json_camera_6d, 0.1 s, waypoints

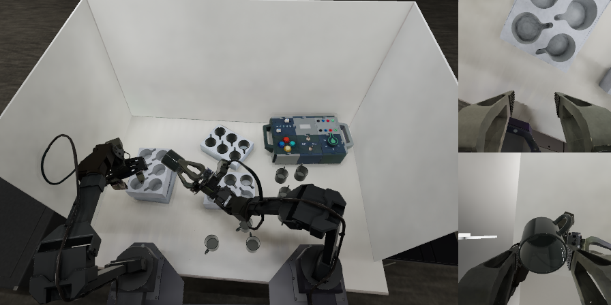R -153 43 774, -79 -61 -5, -36 40 85, 50. L -332 108 868, 3 52 86, 92 -35 18, 46. Camera 1030, -2 -53 -85
{"right": {"position": [-0.153, 0.043, 0.774], "rotation": [0.496, -0.686, 0.532, -0.358, 0.397, 0.845], "gripper": 0.050}, "left": {"position": [-0.332, 0.108, 0.868], "rotation": [-0.396, -0.780, 0.484, 0.918, -0.351, 0.184], "gripper": 0.046}}

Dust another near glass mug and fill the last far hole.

{"right": {"position": [-0.137, 0.028, 0.744], "rotation": [0.455, -0.678, 0.577, -0.536, 0.309, 0.786], "gripper": 0.036}, "left": {"position": [-0.332, 0.107, 0.868], "rotation": [-0.397, -0.780, 0.484, 0.917, -0.351, 0.188], "gripper": 0.046}}
